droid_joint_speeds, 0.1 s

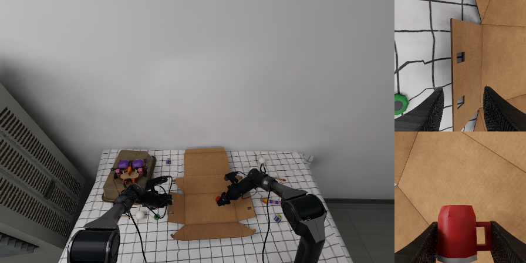R joints 17 112 -64 46 53 -52, 302 -72 61, -13 58 -80, 56 -63 -54, 45. L joints 1 88 -40 -47 43 28, 276 195 88, 19 -45 -87, 6 -88 47, 37. Camera -67 48 936, 69 1 -73, 1 -100 0

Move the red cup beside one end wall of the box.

[-0.10, -0.07, 0.11, 0.08, 0.03, 0.53, 0.59, 0.00, 0.00, 0.00, 0.00, 0.00, 0.00, 0.64]
